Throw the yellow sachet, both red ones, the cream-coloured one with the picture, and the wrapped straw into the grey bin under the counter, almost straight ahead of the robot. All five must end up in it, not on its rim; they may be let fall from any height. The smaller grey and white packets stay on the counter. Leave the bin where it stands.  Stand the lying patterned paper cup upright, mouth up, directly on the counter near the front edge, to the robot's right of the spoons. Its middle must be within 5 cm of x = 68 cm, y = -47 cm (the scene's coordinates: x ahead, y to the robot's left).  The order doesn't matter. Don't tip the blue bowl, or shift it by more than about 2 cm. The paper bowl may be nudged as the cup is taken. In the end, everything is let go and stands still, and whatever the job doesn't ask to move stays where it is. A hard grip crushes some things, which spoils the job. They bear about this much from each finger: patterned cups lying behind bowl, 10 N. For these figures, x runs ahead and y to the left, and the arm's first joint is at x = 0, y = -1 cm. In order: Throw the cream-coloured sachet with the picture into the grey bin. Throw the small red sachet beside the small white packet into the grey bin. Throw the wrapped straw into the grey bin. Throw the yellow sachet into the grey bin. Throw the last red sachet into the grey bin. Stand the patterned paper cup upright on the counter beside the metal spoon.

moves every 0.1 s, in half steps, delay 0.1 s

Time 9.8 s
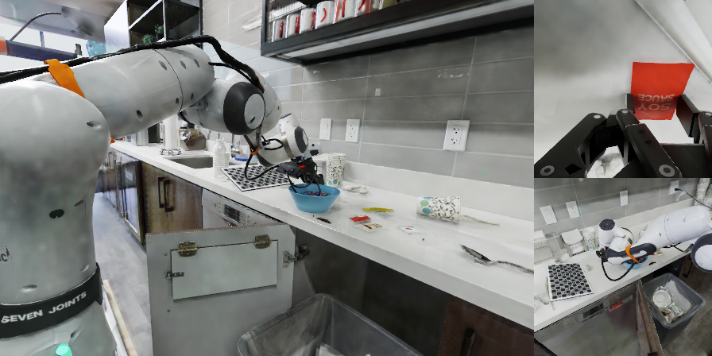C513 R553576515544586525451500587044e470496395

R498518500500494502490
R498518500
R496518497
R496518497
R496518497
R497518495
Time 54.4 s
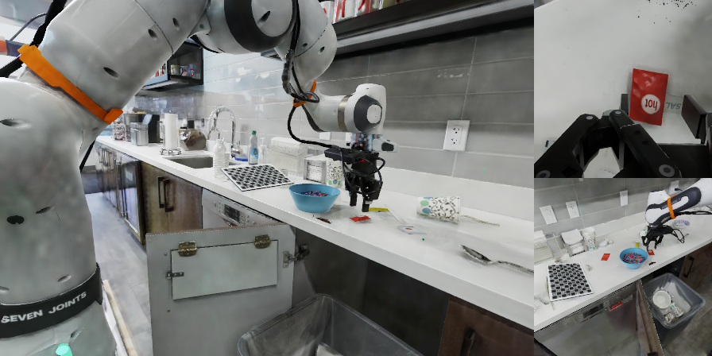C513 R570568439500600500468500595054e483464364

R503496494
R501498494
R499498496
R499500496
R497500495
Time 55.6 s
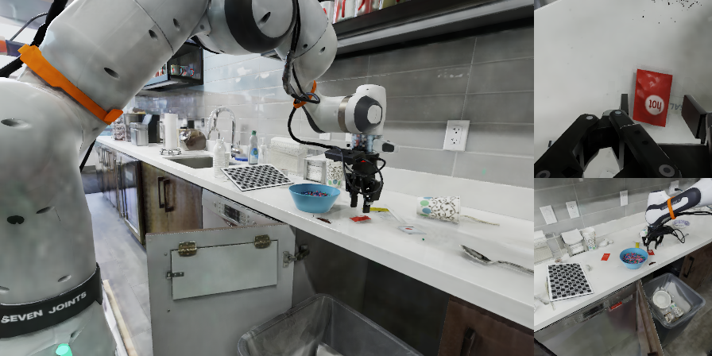C513 R569569438500600499468501595054e483464364

R503534505
R507530505
R509528505
R509526505
R511524506
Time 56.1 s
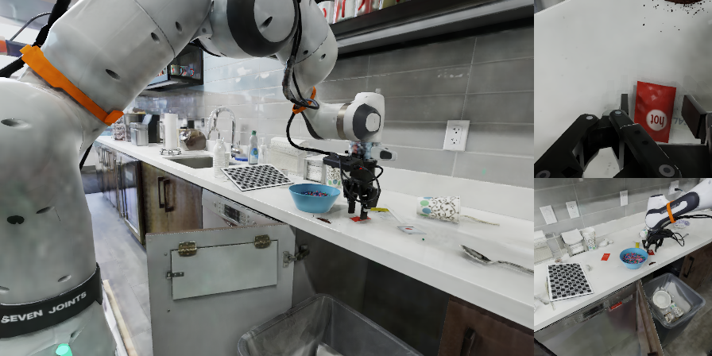C513 R568574438499600498468501595054e484465364

R511520506
R511516506
R511512506503502496460
R511508506503502496460
R511508506503502496460
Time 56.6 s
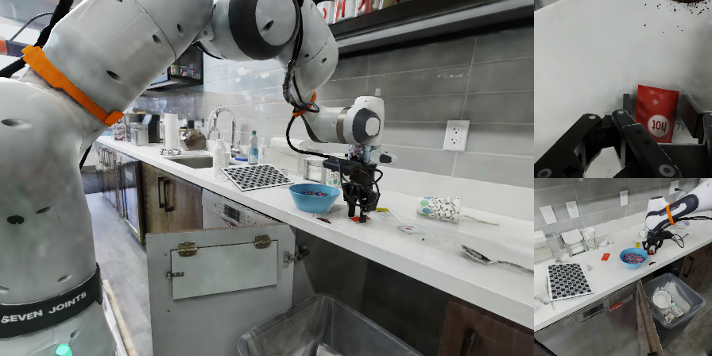C513 R568576438498600498468501595041e485466365

R511506506503502496460
R511506506503500496466
R509506505503500496466
R507506505502500498466
R504506503
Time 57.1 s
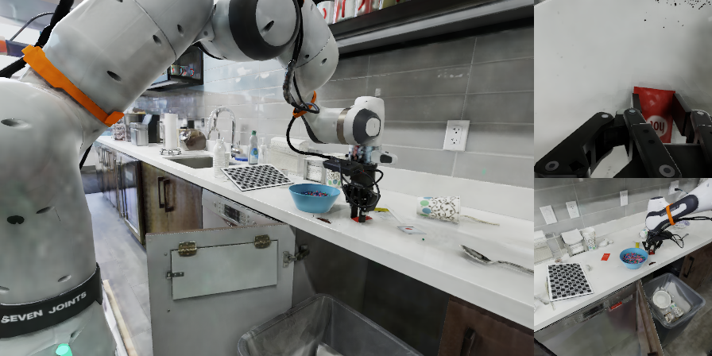C513 R569576438500600499469500595034e485466365

R502506502
R500504502
R500504502
R500504502
R500504502
R500504502
R500504502
R500504502
R500504502
R500504502
hold
R498504502
R498504500
R498504500
R498504500
R498504500
R487466482
R475428464
R458426439500496500490
R442428417502490498490
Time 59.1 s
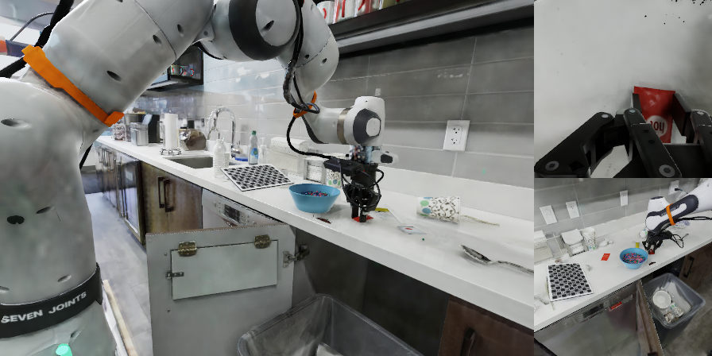C513 R570574437501600499469501595034e484464363

R426438400502486498490
R431452417502486500490
R424460414502484500490
R422464416504482499490
R416468409504478499490
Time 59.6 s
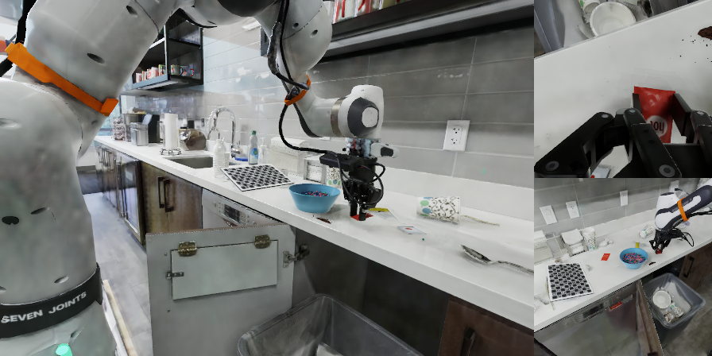C513 R563570425502600500463501593034e477453356

R428468425504482499490
R427466420502482498490
R425466418505480497490
R418466409505478497490
R430468425503482496490
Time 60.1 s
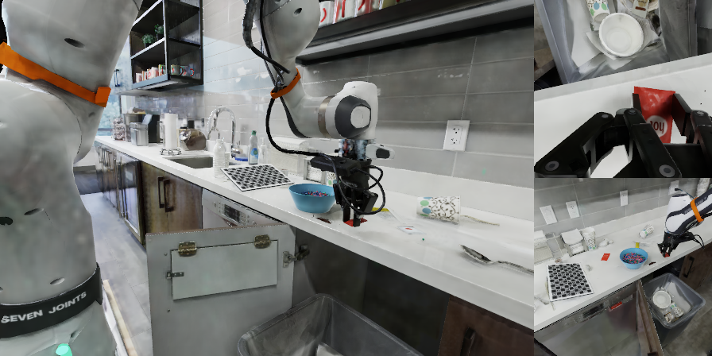C513 R554570413503600502454500589034e470444350

R429466419503482496490
R427468418503480496490
R422470410503478496490
R434470426503484496490
R434470426503484494490
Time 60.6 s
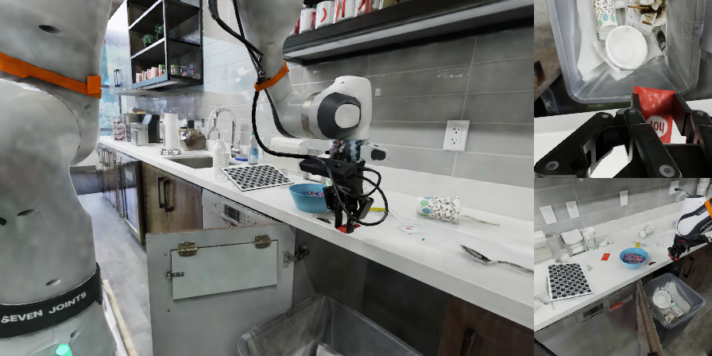C513 R546569400504600503446499584034e461438345

R437470432503484494490
R439472434501484494490
R445474437501484496490
R449474446501486496490
R456476453501488496490
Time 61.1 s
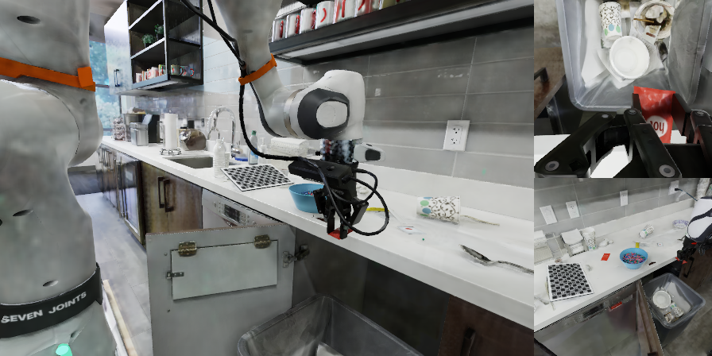C513 R540568392505600505440499580034e454434341

R465476464501490496490
R474478474501494496518
R479478481501494496518
R482480485500496498518
R482480485500496498511
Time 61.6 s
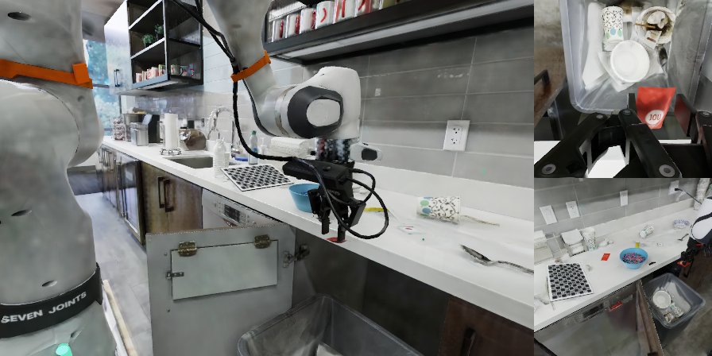C513 R537568388506600505438500578050e450432340

R484482485
R486482488
R489484490
R493490495
R496496499
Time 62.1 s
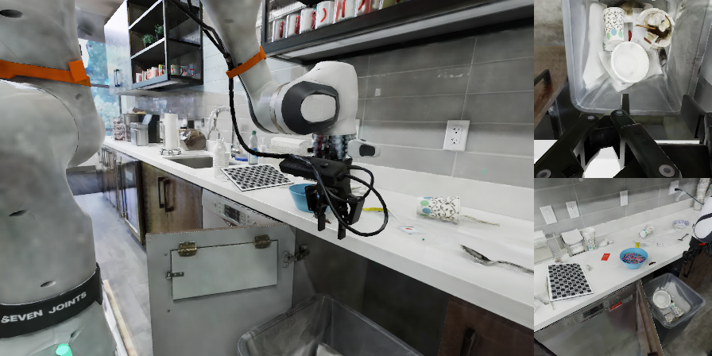C513 R535566387507600506437500578052e447431339

hold
R502504502
R502504502
R507502505
R511498508
R514496512
R518492515
R520492517
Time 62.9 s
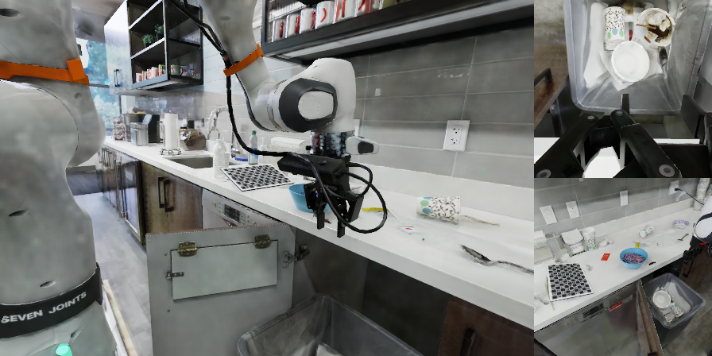C513 R535564387508600506437501577052e445431339

R518494517
R514498514
R511502510
R509506509
R509506507
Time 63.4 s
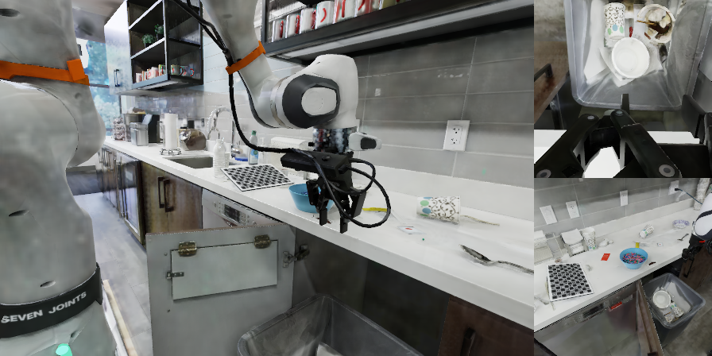C513 R537563388508600506436500577052e446431339

R509506507
R507504505
R504502503
hold
hold
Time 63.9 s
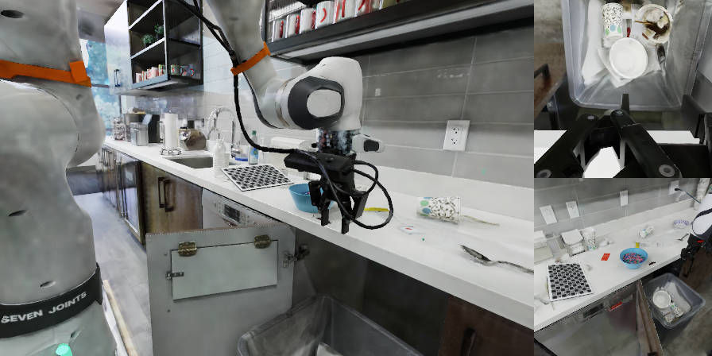C513 R538564389506600506436499577052e448432340

hold
hold
hold
hold
hold
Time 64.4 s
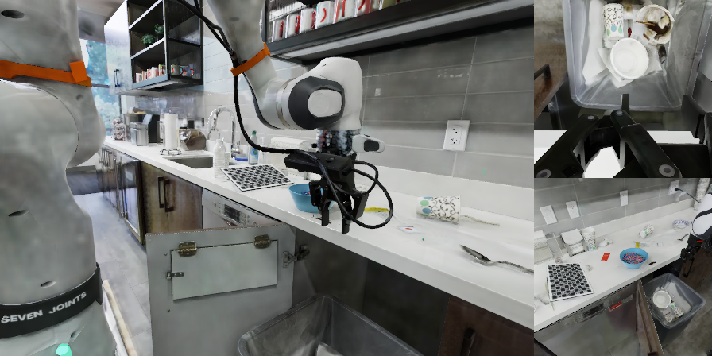C513 R538564389506600506437500577052e448432340

hold
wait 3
R522498515502492498480
R545500535505486497480
R569500553509478495483
R567508550509480497493
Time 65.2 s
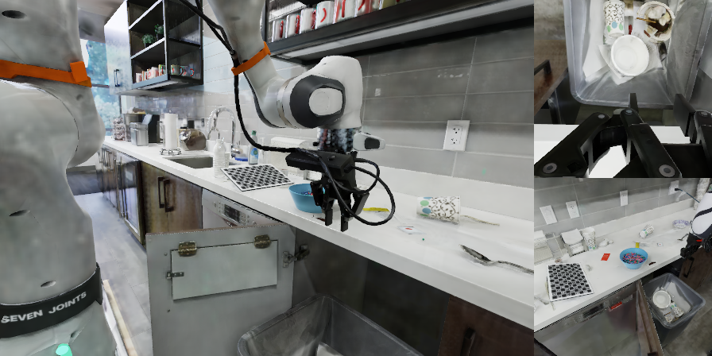C513 R541562392508599507434500575032e450432340

R575516556509478497500
R580520560510476498500
R589520568511472496500
R578520560510476498500
R580520562510476498500
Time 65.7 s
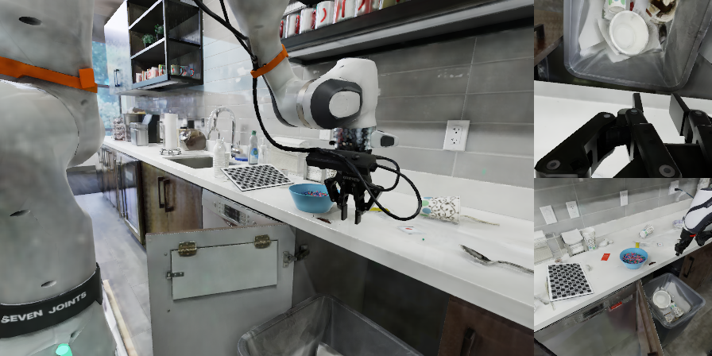C513 R551562399509599511427499568032e458436342

R583520567511474496500
R588518574513472496500
R573518563510476498500
R577518564510476498500
R579518564510474498500
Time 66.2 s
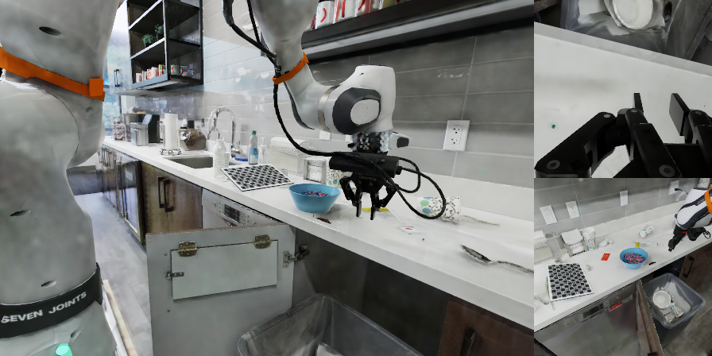C513 R565562410511598517418499558032e469442344

R589516570510472498500
R574518560510476498500
R578520560510476498500
R582520563510474498500
R589518568512472498500
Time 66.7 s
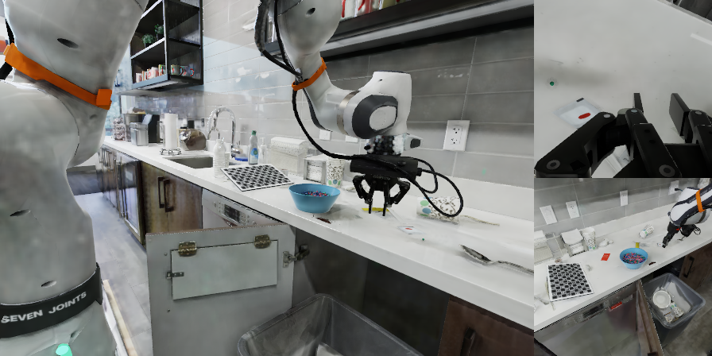C513 R576563419511597522412499547032e478450347

R578516558512478498500
R582518561512476498500
R586520563512476498500
R589518568513474496500
R580518558512478498500
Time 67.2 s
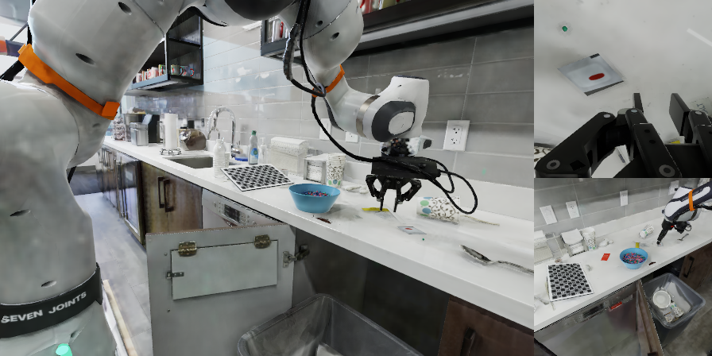C513 R587563427510596527407499536032e486459349

R575520556510480498500
R570520549510480498500
R564518546510482498500
R557516541510484498500
R552516534510486498500
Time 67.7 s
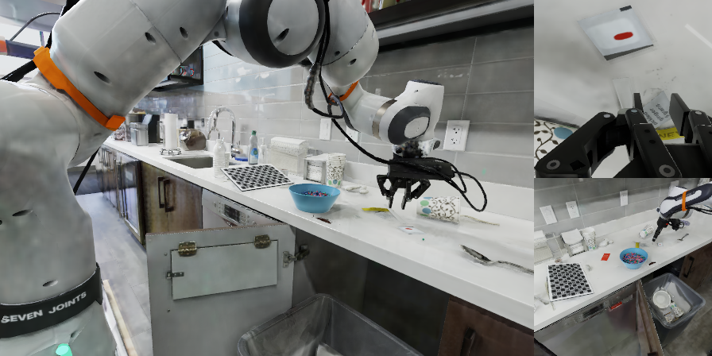C513 R597564436508595532403499526032e493471352

R545516527509488497500
R539514522509490497500
R536514519509490497500
R534514519508490499500
R534514519508492499500
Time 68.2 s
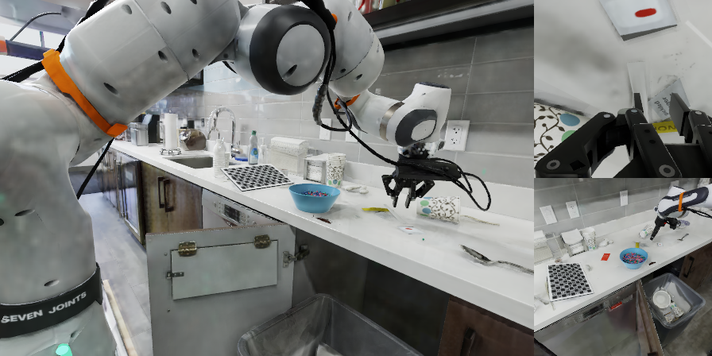C513 R601564439507594534402500522032e496478355

R530514517506492499500
R527516512506494499500
R521516507506494499500
R518514505506496499500
R516514502506496499500
